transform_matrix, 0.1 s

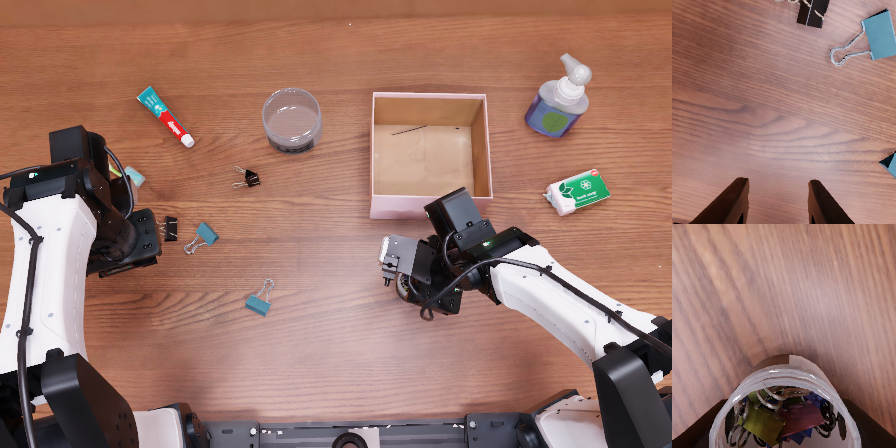R 230 -92 40, 9 35 -93, 96 -26 -1, 49. L 252 310 132, -2 -1 -100, 26 -96 0, 29. Camera 25 32 908, 33 0 -94, -3 -100 -1
right matrix: 0.250 0.965 0.085 0.230 0.899 -0.264 0.349 -0.092 0.359 -0.010 -0.933 0.040; gripper: 0.049
left matrix: 0.964 0.264 -0.016 0.252 0.264 -0.965 -0.009 0.310 -0.018 0.005 -1.000 0.132; gripper: 0.029

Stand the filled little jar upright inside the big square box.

right matrix: 0.250 0.965 0.084 0.233 0.900 -0.264 0.348 -0.089 0.358 -0.011 -0.934 0.047; gripper: 0.043
left matrix: 0.965 0.262 -0.017 0.252 0.262 -0.965 -0.009 0.310 -0.019 0.005 -1.000 0.132; gripper: 0.028
